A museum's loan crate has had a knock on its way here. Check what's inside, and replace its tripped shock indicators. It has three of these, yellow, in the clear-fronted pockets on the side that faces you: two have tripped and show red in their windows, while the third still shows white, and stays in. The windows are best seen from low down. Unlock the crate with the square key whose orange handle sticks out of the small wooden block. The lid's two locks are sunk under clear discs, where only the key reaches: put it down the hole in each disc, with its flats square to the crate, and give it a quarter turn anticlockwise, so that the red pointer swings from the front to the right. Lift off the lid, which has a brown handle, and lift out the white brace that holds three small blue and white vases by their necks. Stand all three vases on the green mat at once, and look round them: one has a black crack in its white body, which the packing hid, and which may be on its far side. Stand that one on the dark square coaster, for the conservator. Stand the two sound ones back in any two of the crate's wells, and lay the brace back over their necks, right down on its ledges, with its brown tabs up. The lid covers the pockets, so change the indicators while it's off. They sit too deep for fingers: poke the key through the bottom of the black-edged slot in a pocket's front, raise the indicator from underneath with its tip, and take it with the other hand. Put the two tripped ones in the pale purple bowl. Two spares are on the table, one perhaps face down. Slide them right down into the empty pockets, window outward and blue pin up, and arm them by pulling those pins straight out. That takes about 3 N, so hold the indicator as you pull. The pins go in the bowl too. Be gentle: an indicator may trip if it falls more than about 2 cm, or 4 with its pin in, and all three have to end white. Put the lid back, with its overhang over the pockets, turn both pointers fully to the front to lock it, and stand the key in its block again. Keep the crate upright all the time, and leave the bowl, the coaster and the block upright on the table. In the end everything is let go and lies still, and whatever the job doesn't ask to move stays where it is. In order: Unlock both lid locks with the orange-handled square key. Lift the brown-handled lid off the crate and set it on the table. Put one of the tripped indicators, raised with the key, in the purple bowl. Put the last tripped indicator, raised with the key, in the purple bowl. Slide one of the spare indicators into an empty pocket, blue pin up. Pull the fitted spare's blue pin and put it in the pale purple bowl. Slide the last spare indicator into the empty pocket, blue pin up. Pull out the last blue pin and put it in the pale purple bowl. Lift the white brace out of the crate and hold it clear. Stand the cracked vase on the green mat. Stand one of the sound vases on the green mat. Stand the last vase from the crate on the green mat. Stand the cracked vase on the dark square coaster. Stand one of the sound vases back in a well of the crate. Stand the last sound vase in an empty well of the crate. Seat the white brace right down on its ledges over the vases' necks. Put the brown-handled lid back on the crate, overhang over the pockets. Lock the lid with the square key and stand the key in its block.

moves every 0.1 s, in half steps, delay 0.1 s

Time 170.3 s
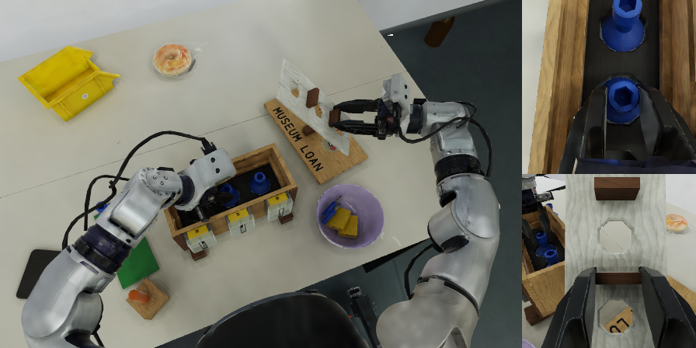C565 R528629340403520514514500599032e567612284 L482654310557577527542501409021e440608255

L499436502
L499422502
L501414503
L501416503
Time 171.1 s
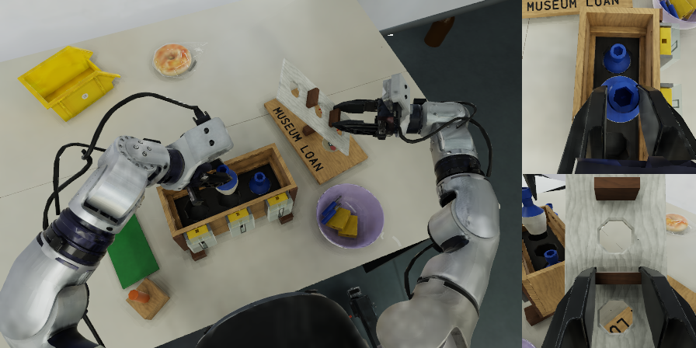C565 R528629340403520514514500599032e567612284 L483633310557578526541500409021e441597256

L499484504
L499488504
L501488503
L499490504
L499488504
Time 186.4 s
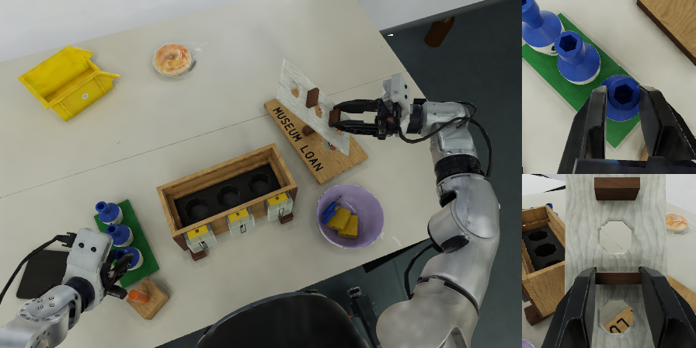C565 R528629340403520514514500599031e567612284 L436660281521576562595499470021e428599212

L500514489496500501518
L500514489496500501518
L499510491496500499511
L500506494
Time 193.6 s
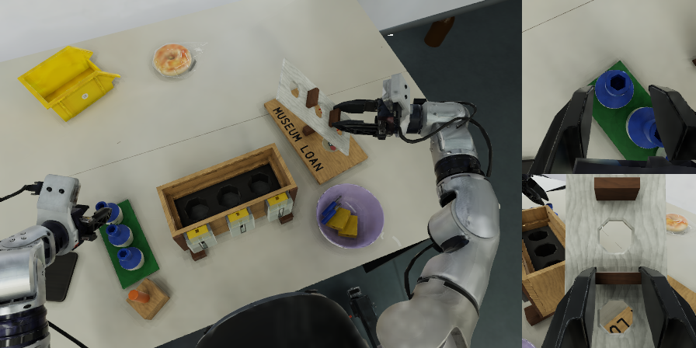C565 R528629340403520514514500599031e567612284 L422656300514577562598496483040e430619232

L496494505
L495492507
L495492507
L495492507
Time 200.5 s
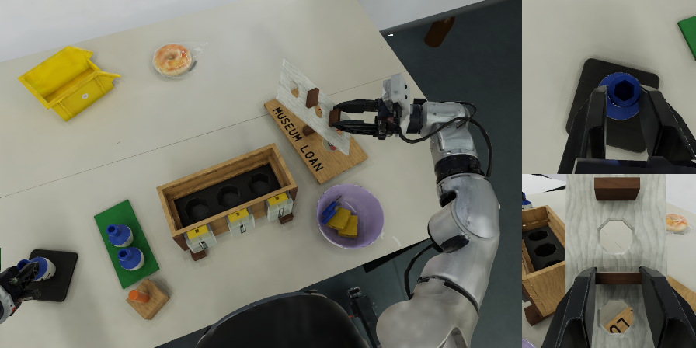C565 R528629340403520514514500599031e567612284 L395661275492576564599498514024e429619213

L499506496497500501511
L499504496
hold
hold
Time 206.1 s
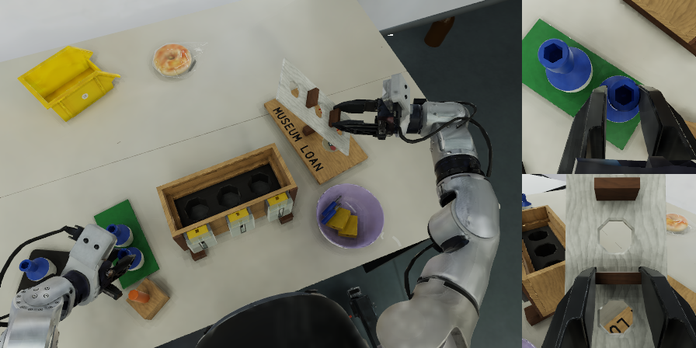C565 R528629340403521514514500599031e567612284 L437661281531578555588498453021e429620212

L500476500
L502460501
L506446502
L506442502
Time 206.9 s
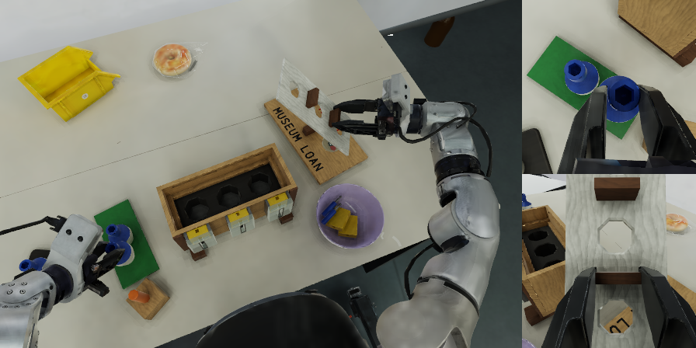C565 R528629340403521514514500599031e567612284 L436649281530578555589499453021e428614214

L504496501
hold
hold
hold
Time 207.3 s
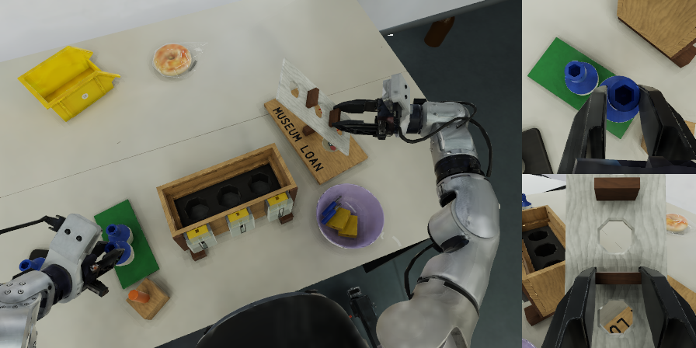C565 R528629340403521514514500599031e567612284 L436649281530578555588499453021e428614214

hold
hold
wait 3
L506492502500502500500
L511486506500504500500
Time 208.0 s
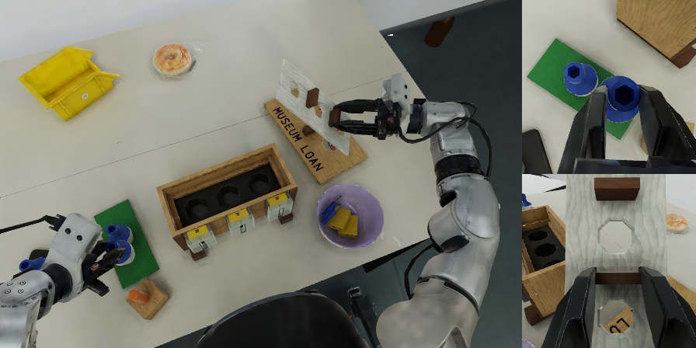C565 R528629340403521514514500599031e567612284 L436649281530578555588499453021e427613215

L526468516501512498500
L541456521499518497500
L555440529498522495500
L563436532496524494500
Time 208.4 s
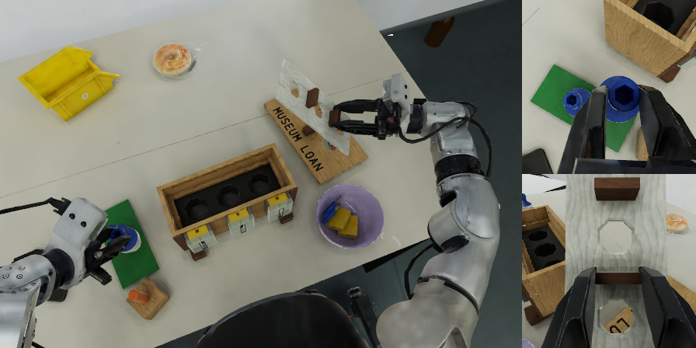C565 R528629340403521514514500599031e567612284 L442640286536576555584500445021e427610221

L570438534494528493500
L572446535492528493500
L573464540491528497500
L575480545490530498500
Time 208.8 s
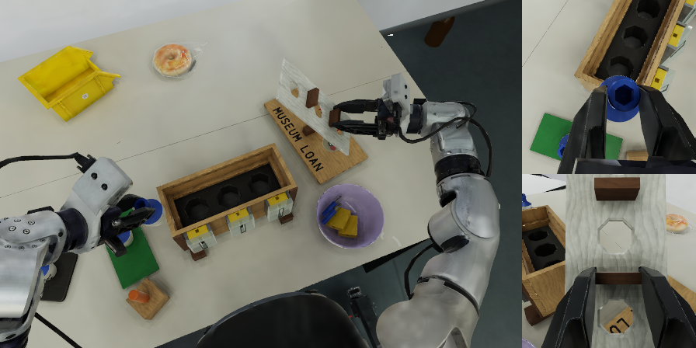C565 R528629340403521514514500599031e567612284 L456626294548574547571498430021e428604235

L581504551490534503500
L586520557494536504500
L582534556495534507500
L576538554499530508500
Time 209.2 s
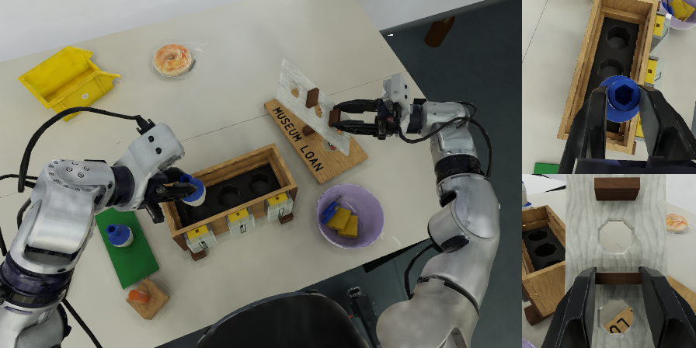C565 R528629340403521514514500599031e567612284 L472625303558575532554494416021e435601250

L555538542502522507500
L540536532502516505500
L518526520503510503500
L511522510501506503500
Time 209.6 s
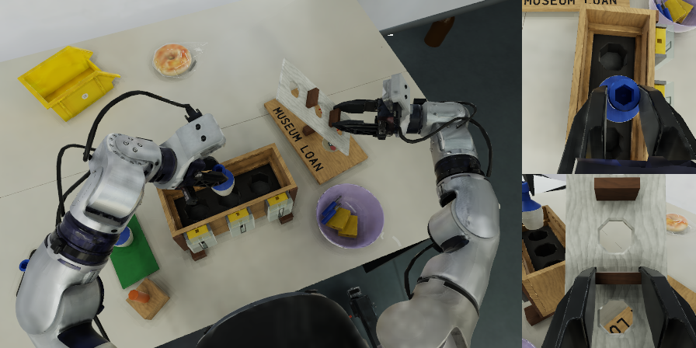C565 R528629340403521514514500599031e567612284 L482633310559577523542495409021e442602258

L505510504
L506502502
L506500502
L506498502
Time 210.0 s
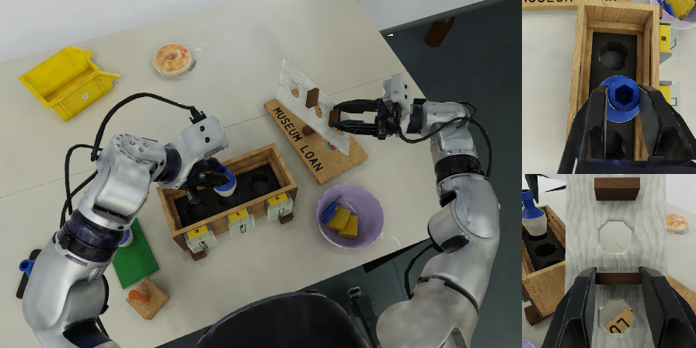C565 R528629340403521514514500599031e567612284 L482634310559578522542494409021e442603259

L506498502
L506498502
L506498502
L504498501
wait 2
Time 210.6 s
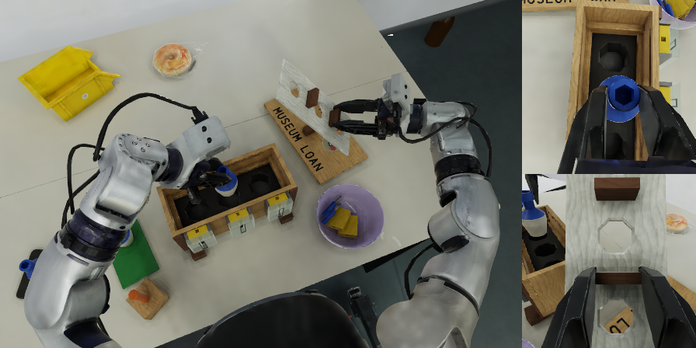C565 R528629340403521514514500599031e567612284 L482635310559578522541495409021e443604259

hold
L502504501
L500510500
L500524500
L498538499502498501500
L500546500
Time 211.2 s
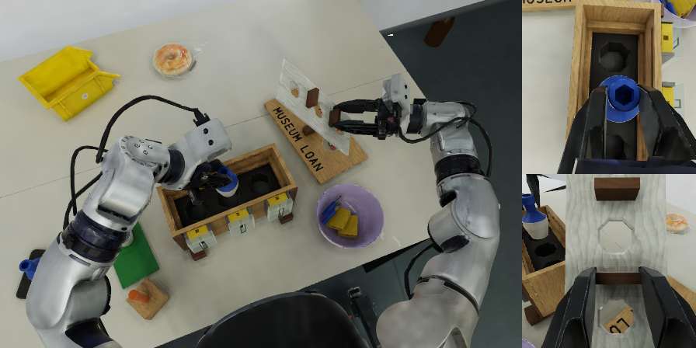C565 R528629340403521514514500599031e567612284 L482638310559578523541496409021e443606258

L500548500
L499548502
L500548500
L502544501
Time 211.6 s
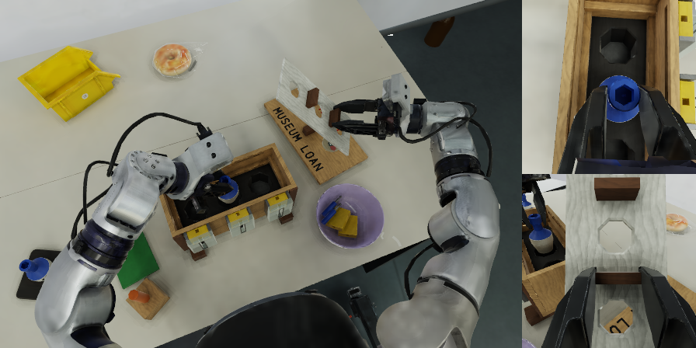C565 R528629340403521514514500599031e567612284 L482647310558578524542496409021e442611257

L500542500
L500532500
L498528499
L500518500
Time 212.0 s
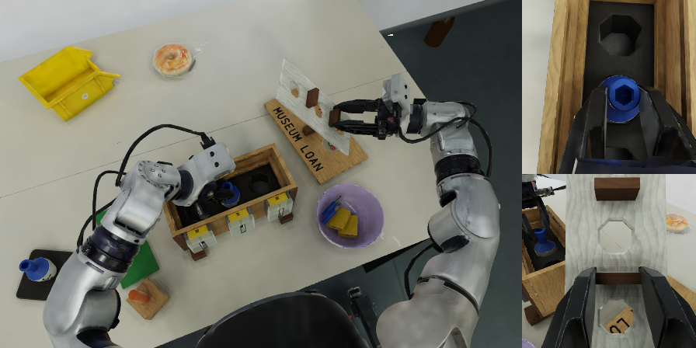C565 R528629340403521514514500599031e567612284 L482652310558578524541497409021e442614256

L499514497
L499508497
L499506497
L499504497501500498518
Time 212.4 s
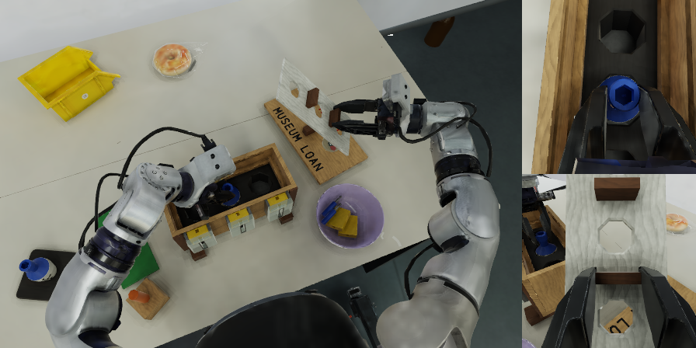C565 R528629340403521514514500599031e567612284 L482654310558578524541497409021e442615256

L499504497501500498518
L498502499500498500511
hold
hold
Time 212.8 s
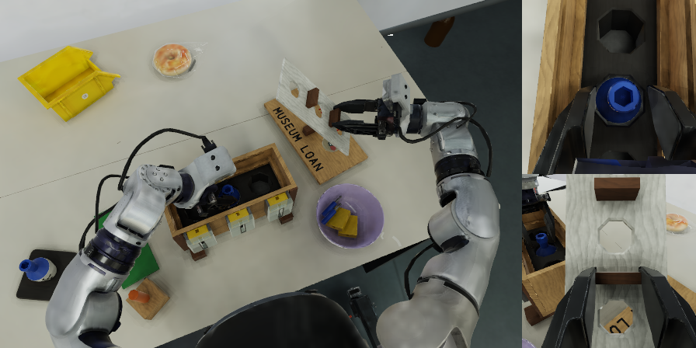C565 R528629340403521514514500599031e567612284 L482654310558577524542497409038e442616256

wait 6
L500496500
L498490499
L496474499
L496460499
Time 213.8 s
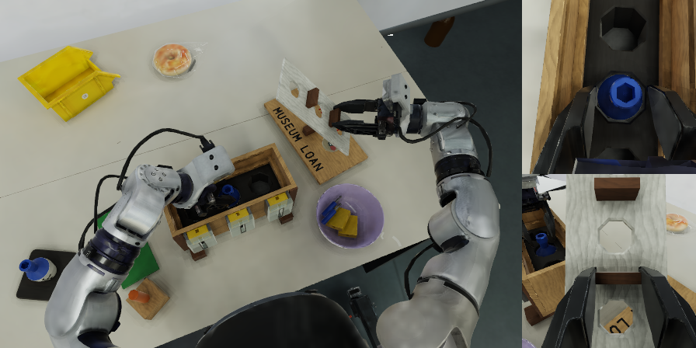C565 R528629340403521514514500599031e567612284 L482653310558578525543498410038e442615256

L488450493501498498500
L479448488499496497500
L454456479500484500500
L436466472500476500500
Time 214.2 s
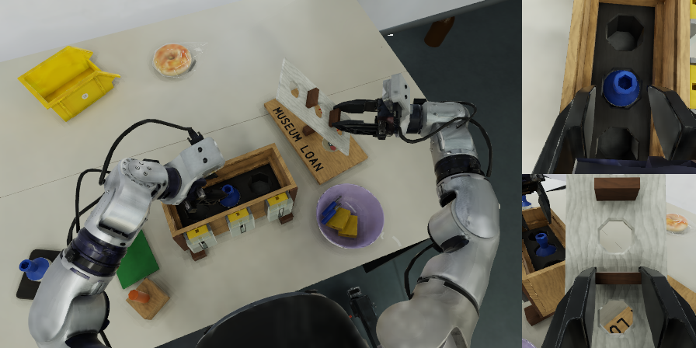C565 R528629340403521514514500599031e567612284 L476644309556578528547498412038e438611252

L409482462500464500500
L394494459501458498500
L387506459503456499500
L389512461504456499500
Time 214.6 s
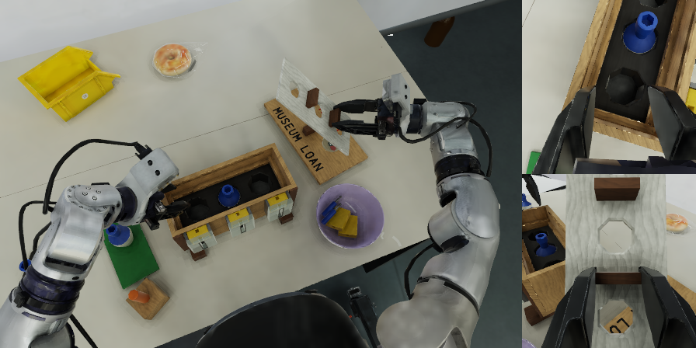C565 R528629340403521514514500599031e567612284 L460644302548578539565497424038e431611242

L392526465504456499500
L391534466506456500500
L403532473508462501500
L410526478508466501500
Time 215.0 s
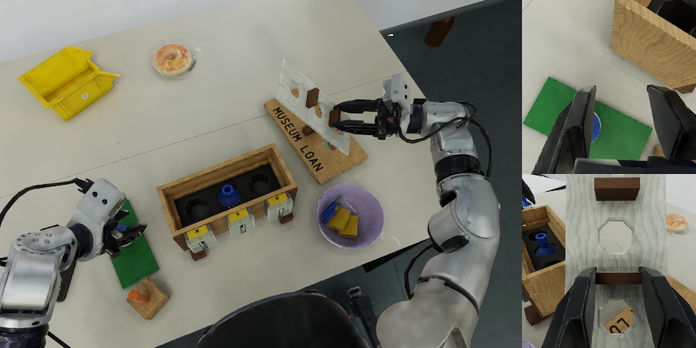C565 R528629340403521514514500599031e567612284 L438652292533579551585498448038e427614227

L436514489508476501500
L453508494506484502500
L475502497504492501500
L486500497
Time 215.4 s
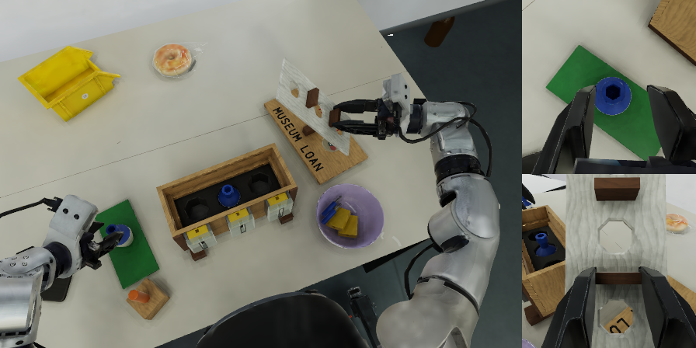C565 R528629340403521514514500599031e567612284 L430655290528577557590499457038e427615221

L492500497
L492502497
L494502498
L494502498
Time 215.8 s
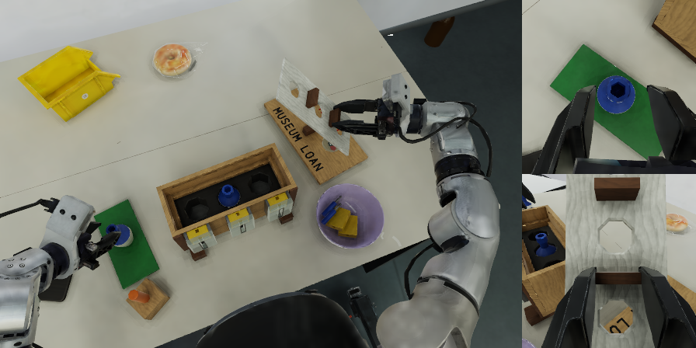C565 R528629340403521514514500599031e567612284 L429654291527577558591500458038e427615221

L497502497
L499502497
hold
hold
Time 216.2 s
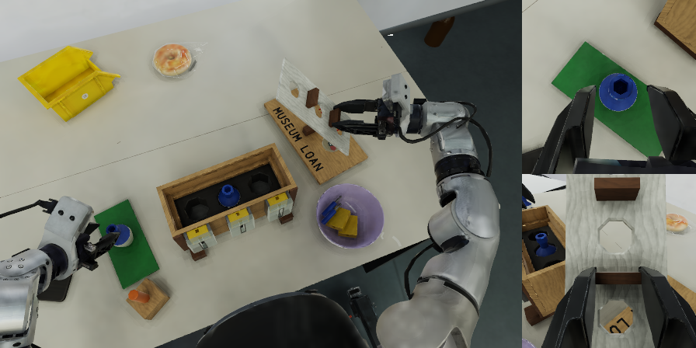C565 R528629340403521514514500599031e567612284 L428655290526577558591500459038e427615221

hold
L502504501
L501510503
L502520505
L504528508
L504532508
L504530508
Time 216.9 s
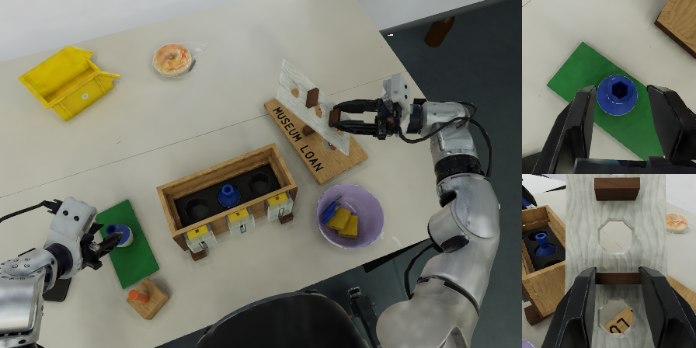C565 R528629340403521514514500599031e567612284 L429658291527577558591499459038e428617221

L502524505
L501516503
L501510503
L502506501
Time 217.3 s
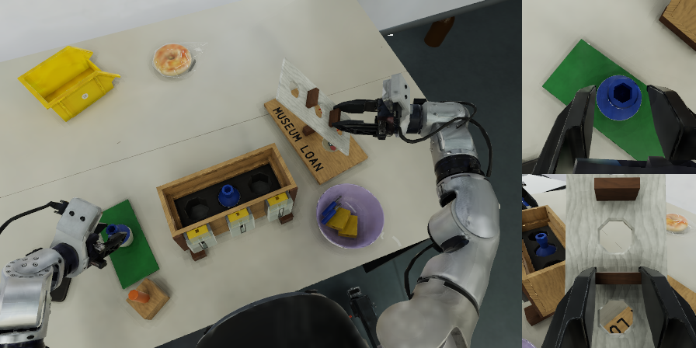C565 R528629340403521514514500599031e567612284 L429661292527577558591499459038e428618222

L502506501499502502495
L502504501499502502495
L502504501500502500490
L502502501500500500490
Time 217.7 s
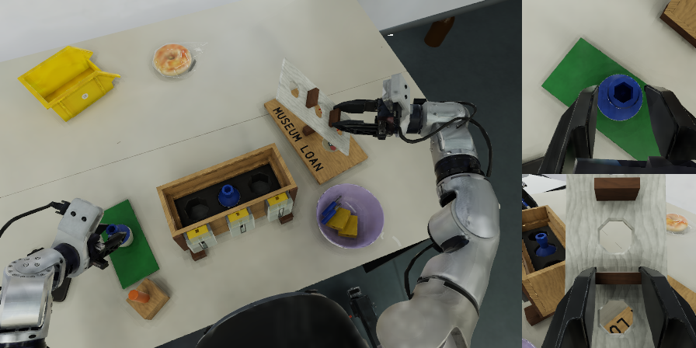C565 R528629340403521514514500599031e567612284 L429661292526577558591500458030e428619222

L502500501500500500490
L502500501500500500490
L502500501500500500490
L502500501500500500490
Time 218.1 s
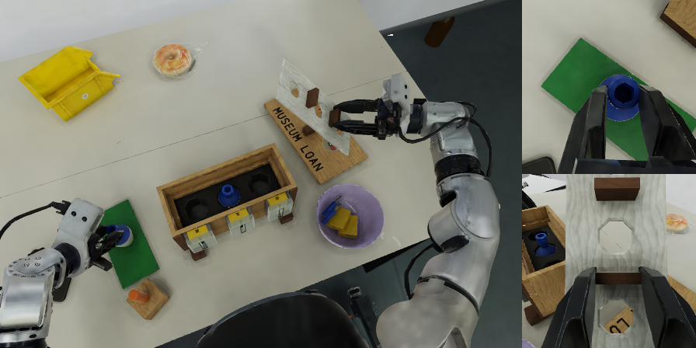C565 R528629340403521514514500599031e567612284 L429662292526577558591500458021e428619222

L502500501500500500495
L502500501500500500495
L500496500500500500495
L500492500500500500505
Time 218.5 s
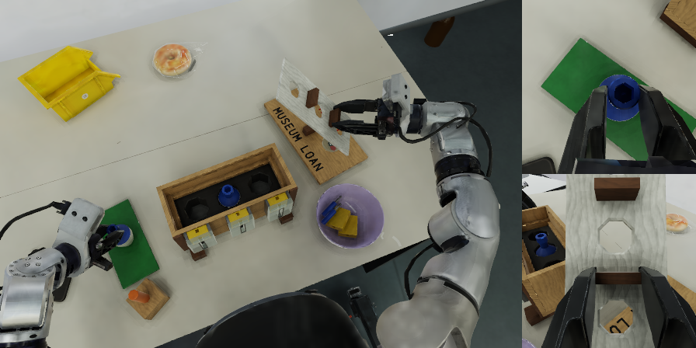C565 R528629340403521514514500599031e567612284 L429661292526577558591500458021e428619222

L500474500
L499458502
L499442502
L500440500
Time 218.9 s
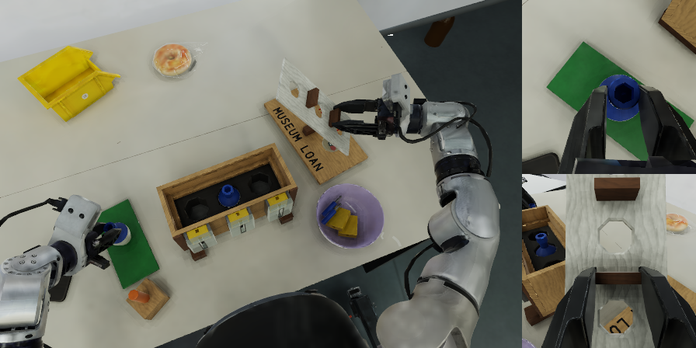C565 R528629340403521514514500599031e567612284 L429657292526578557591501459021e428617223

L498452499
L498466499
L498480499
L498488499
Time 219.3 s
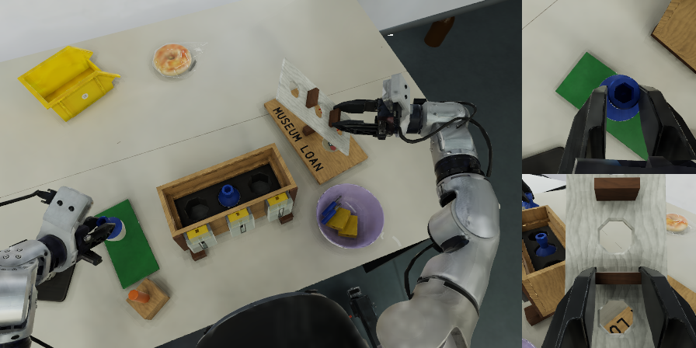C565 R528629340403521514514500599031e567612284 L429650292526578557591500458021e427613224

L498492499
L496492501
L496492501
L496494501
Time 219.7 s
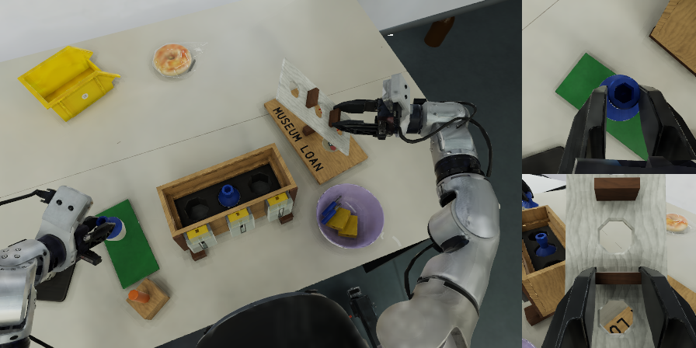C565 R528629340403521514514500599031e567612284 L430650292526578557591500458021e427613224

L496494501
L497496501
hold
hold
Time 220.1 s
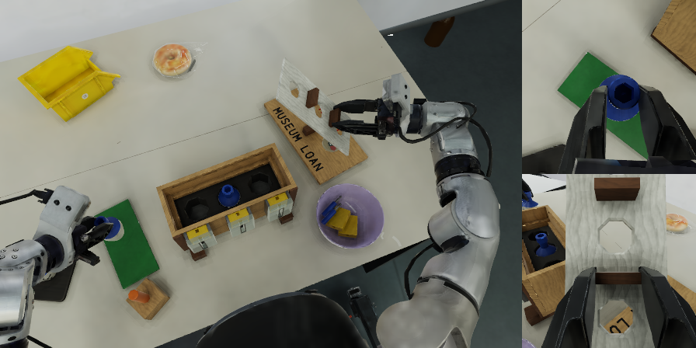C565 R528629340403521514514500599031e567612284 L429649292526578558591501459021e427612224

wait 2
L508492503500504500500
L516484504500508500500
L534464506498518499500
L551450506496528499500
L569434510494538500500
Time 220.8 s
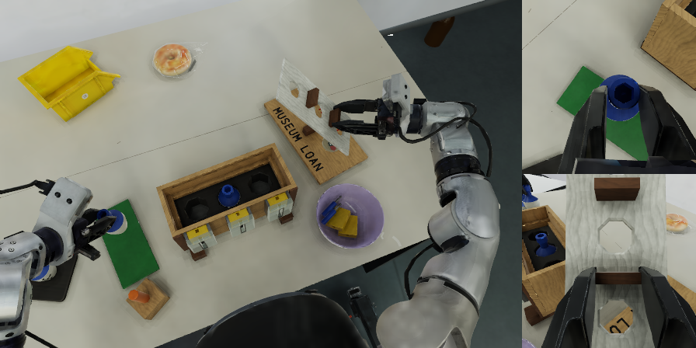C565 R528629340403521514514500599031e567612284 L433643294531576557587501451021e427610226

L575432510491542501500
L586448515489546500500
L594472515488550498500
L598502519490552498500
